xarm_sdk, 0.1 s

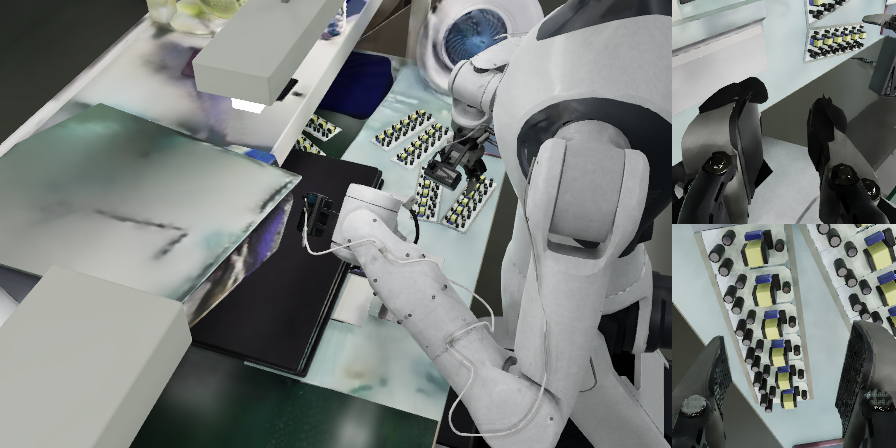R 191 -200 77, 3 8 -100, 93 -36 0, 59. L 280 98 214, 9 -70 -71, -7 -72 69, 21. Camera 90 878 1044, 23 -66 -72, -94 -33 0
right.set_servo_cartesian([190.6, -199.6, 77.2, -179.9, -5.2, 68.9])
right.set_gripper_position(419)
left.set_servo_cartesian([280.0, 97.6, 213.9, 135.8, -6.4, 0.9])
left.set_gripper_position(146)

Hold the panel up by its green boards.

right.set_servo_cartesian([182.4, -190.6, 72.3, -180.2, -3.1, 72.4])
right.set_gripper_position(414)
left.set_servo_cartesian([276.5, 82.7, 214.3, 133.9, -3.3, 0.7])
left.set_gripper_position(138)
